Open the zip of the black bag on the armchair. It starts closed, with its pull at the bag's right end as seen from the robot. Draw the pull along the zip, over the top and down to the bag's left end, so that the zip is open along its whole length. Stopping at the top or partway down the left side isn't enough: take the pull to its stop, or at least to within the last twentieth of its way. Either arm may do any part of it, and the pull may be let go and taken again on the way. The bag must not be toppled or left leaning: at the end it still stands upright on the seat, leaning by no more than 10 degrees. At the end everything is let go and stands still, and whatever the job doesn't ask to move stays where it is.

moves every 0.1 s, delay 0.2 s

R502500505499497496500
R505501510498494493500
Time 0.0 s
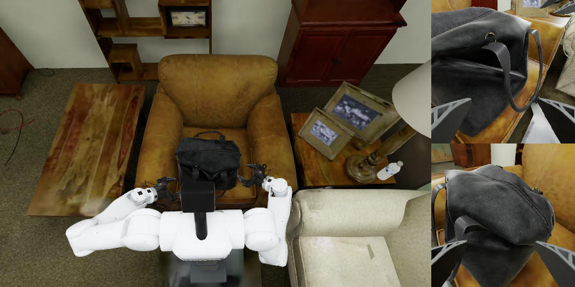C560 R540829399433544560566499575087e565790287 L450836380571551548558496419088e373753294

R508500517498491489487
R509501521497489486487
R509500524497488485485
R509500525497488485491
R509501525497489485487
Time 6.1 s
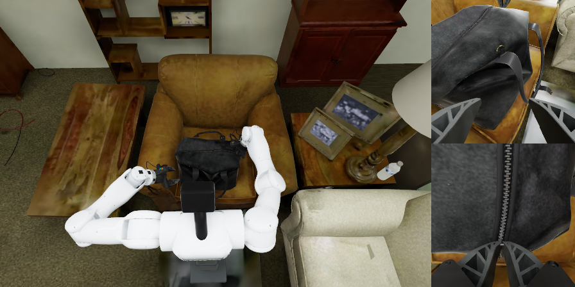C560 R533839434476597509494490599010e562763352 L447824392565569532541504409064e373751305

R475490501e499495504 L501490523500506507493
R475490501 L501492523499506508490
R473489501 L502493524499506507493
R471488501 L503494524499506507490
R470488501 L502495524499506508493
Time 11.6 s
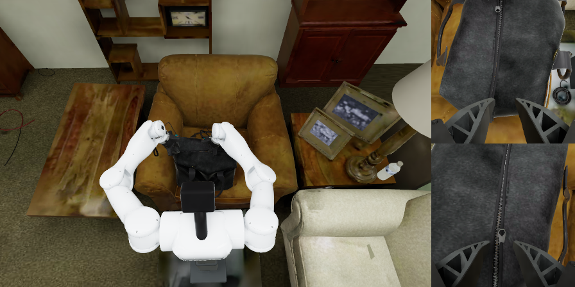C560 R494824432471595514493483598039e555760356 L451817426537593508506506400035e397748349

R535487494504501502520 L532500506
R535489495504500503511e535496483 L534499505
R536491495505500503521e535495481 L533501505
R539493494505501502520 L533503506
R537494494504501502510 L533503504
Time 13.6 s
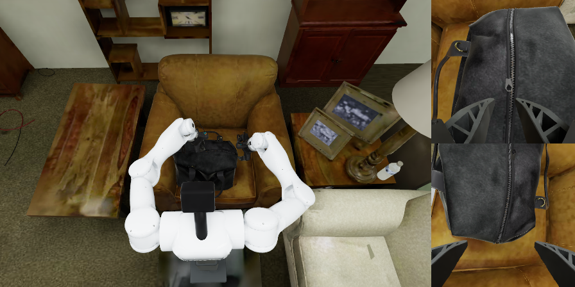C560 R534816425461588528495468595087e589758334 L486823433537593508506506400035e422751360

R501497501 L502500499
R502497501 L502500499
R502497501 L502500499
R502497501 L502500499
R502497501 L502500499
R502497501
R501498501
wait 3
L504506499
L508510499
L508511499
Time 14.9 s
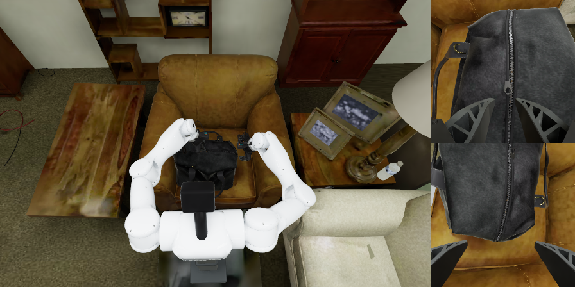C560 R535815425461588528495468595087e590758334 L487824433537592508506506400035e424751360

L505507500
L503507500
L502507501
L502507500
L502505500
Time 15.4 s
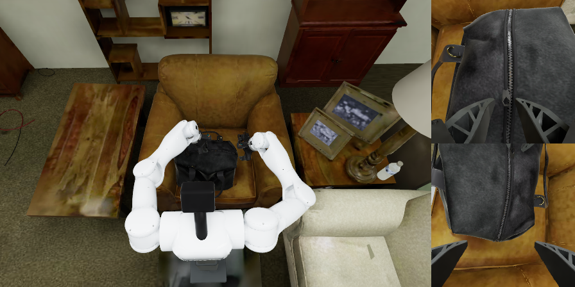C560 R535815425461588528495468595087e590758334 L490829432537592508505506400035e427753360

L502505500
L501506501
L500505501
L500502500500500500465
L500500500500500500465
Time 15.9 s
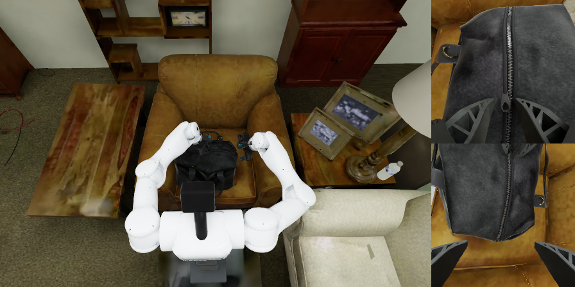C560 R535815425461588528495468595087e590758334 L491831432537593507505506400035e429753360

L500500500501500500480
L500500500500500500492
L499500500500500500492
L499500500500500500492
hold
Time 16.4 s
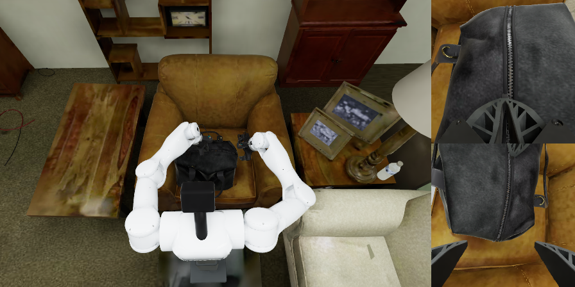C560 R535815425461588528495468595087e590758334 L491831432537592508505507400009e428754360

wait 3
L495501500
L490502500
L484502500
L480503501
L476503501
L474503501
L472503501
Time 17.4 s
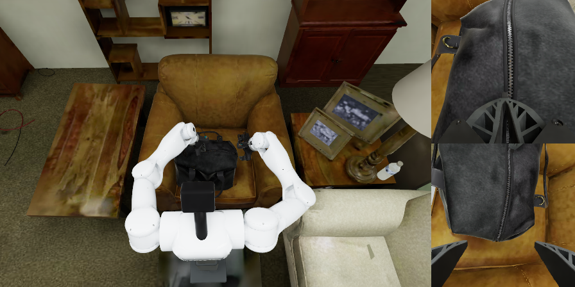C560 R535815425461588528495468595087e590758334 L484832432538592508505507400009e424754359

L472503501
L472503501
L472504501
L472504501
L472504501
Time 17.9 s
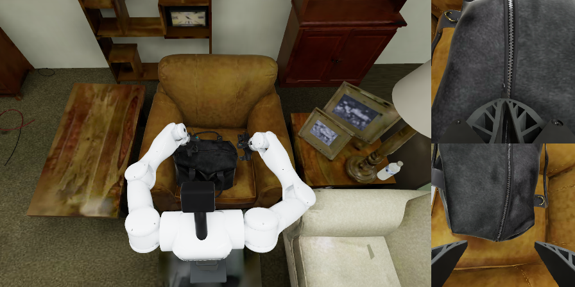C560 R535815425461588528495468595087e590758334 L472833432538592508505507400009e416754356

L473505500
L476504500
L482503500
L485503500
L487503500
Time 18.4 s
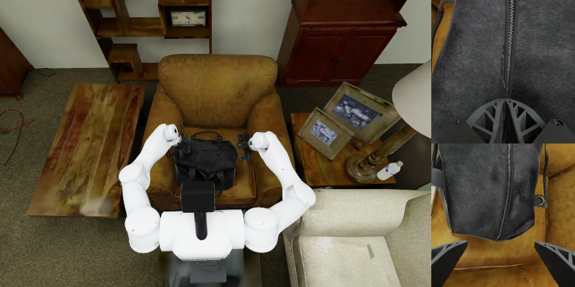C560 R535815425461588528495468595087e590758334 L461834432538592508505507400009e411754355

L487503500
L489503500
L491503500
L492503500
L491503500
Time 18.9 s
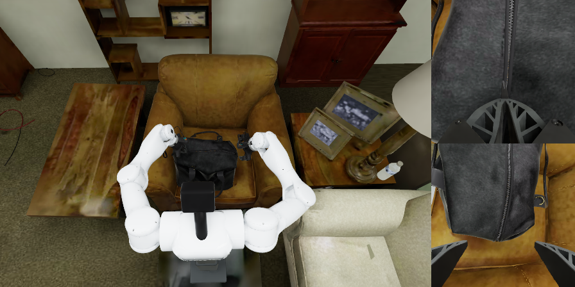C560 R535815425461588528495468595087e590758334 L457835432538592508505507400009e410754354

L490503500
L492503500
L494502500
L496502500
L497502500
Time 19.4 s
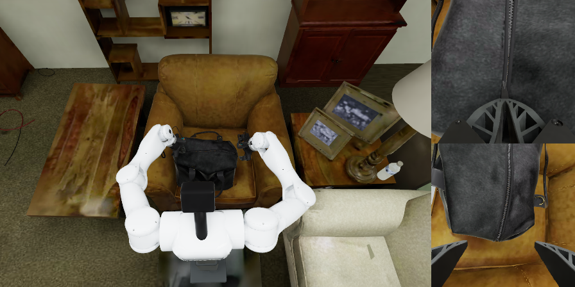C560 R535815425461588528495468595087e590758334 L455835432538592508505507400009e409754353

L497502500
L497502500
L497502500
L498501500
L498501500
L498501500
L498501500
L498501500
L498501500
L499501500
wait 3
L494502500501499500492
L489503500
L484504500502499499492
L482504500503499498492
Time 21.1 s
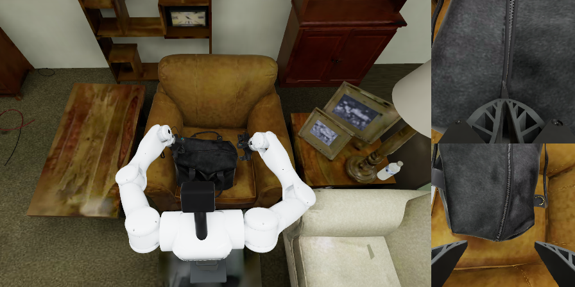C560 R535815425461588528495468595087e590758334 L452836432538592509506507400009e407754352

L479505500503498499492
L476506501503498500492
L476509501503498500492
L480510500503498500492
L484512500503498499492
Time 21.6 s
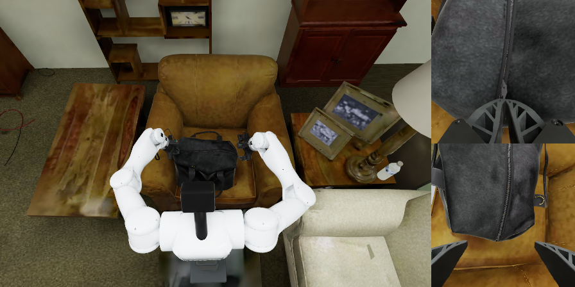C560 R535815425461588528495468595087e590758334 L444838432540590515508513401009e402755349

L487513499
L489513500502499499492
L489514500503499499492
L488515500503499498492
L489516500503499498492
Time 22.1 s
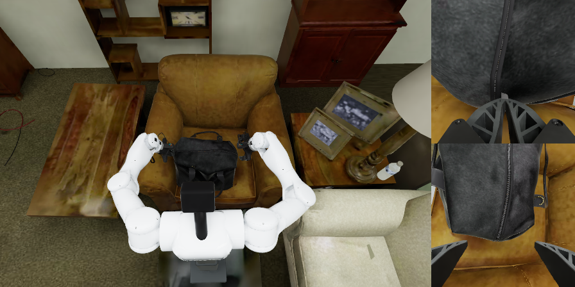C560 R535815425461588528495468595087e590758334 L436845432541589520510518402009e400757346

L489517500503498499492
L491514500502498499492
L493511500502499499492
L494509500
L495508500
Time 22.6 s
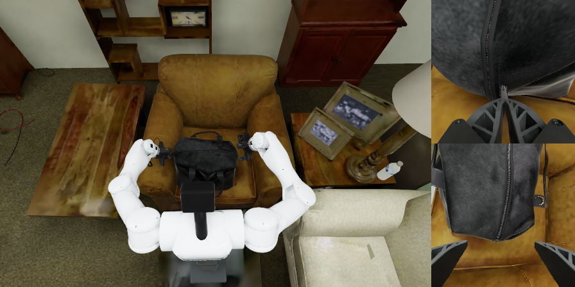C560 R535815425461588528495468595087e590758334 L431852432542587525512522403009e401760344

L496506501
L497505501
L497505500
L497505500
L497505500
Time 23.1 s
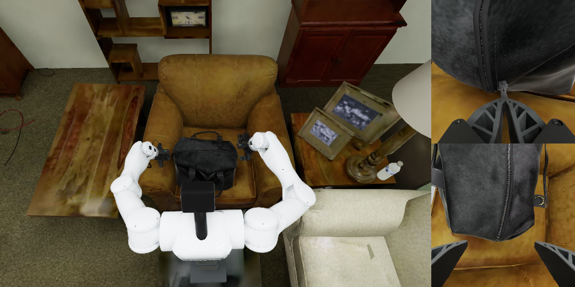C560 R535815425461588528495468595087e590758334 L429855432543587526513523403009e403761345

L498504500
L498503500
L498502500
L499502500
L499502499
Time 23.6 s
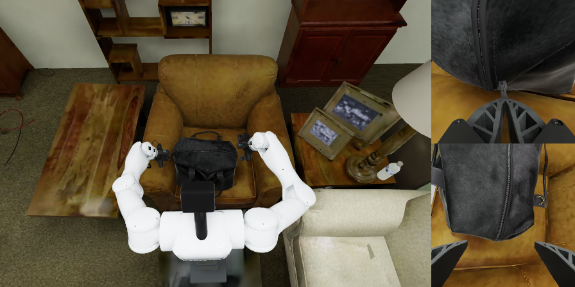C560 R535815425461588528495468595087e590758334 L429856432543586526513523403009e404762345

L498502499
L499502499
L499502499
L499502499
L499502499
L499502499
L499502499
L499502499
L499502499
L499502499501500501526
L499502499501500501526
L500500500500500500518
L503497503
L503497503
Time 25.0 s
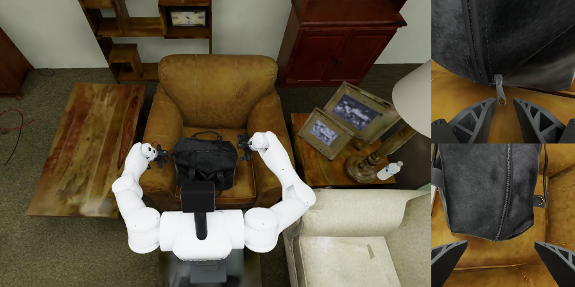C560 R535815425461588528495468595087e590758334 L427858431541587526513523403033e403762345

L504498502
L504497502
L498488501502500499500
L491480500504500499500
L484471496506500499524
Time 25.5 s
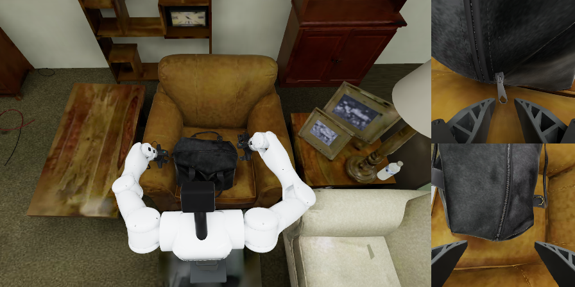C560 R535815425461588528495468595087e590758334 L427856431541587527513523404033e400761343

L483464492508500499524
L483460488508501499540
L485461485508501499532
L490468488505500499519
L494476489
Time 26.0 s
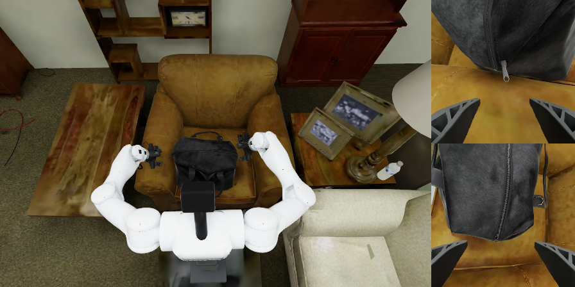C560 R535815425461588528495468595087e590758334 L417840426541583537513535407084e385755331

L500486495
L501494499
L504497501
L503497501
L503497501
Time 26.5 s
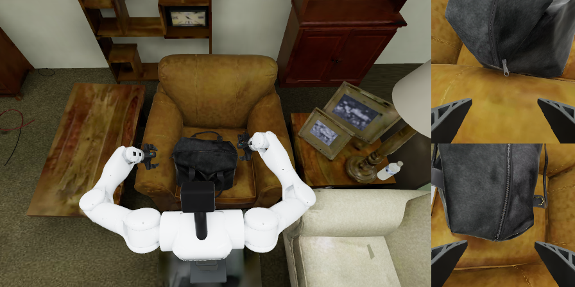C560 R535815425461588528495468595087e590758334 L415835423541583538513536408087e379751325

L503497501
L503497501
L503497501
L503498501
L502499501
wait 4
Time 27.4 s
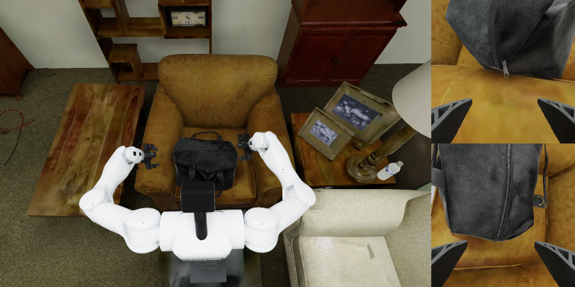C560 R535815425461588528495468595087e590758334 L416835423542583538513536408087e379751325

hold
hold
hold
hold
hold
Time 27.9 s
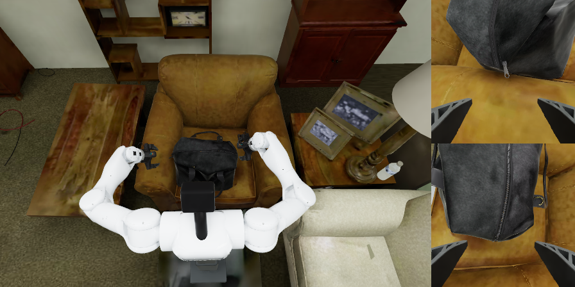C560 R535815425461588528495468595087e590758334 L416834423542582538513536408087e379751325

hold
hold
hold
hold
hold
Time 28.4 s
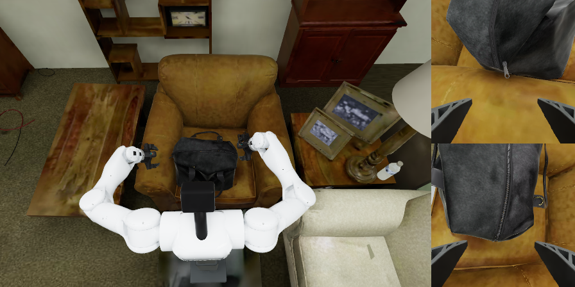C560 R535815425461588528495468595087e590758334 L416834423542582538513536408087e379751325

done
